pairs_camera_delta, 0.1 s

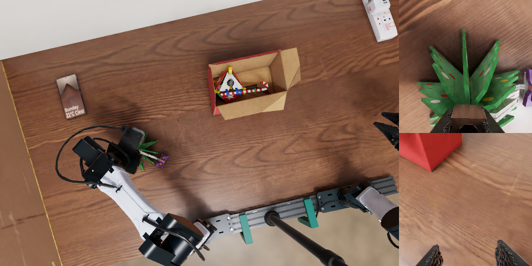R 534 -38 827, -60 -48 64, 68 -73 8, 37. L -217 58 921, 14 -20 97, 92 39 -5, 18. Camera 1043, 0 -13 -99

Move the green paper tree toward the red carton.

R: position x=-2 y=+0 z=+2 rotation rx=-0.4 ry=+0.1 rz=-0.3 grip=+1 | L: position x=-2 y=+3 z=+1 rotation rx=-0.5 ry=+0.0 rz=+0.0 grip=-18
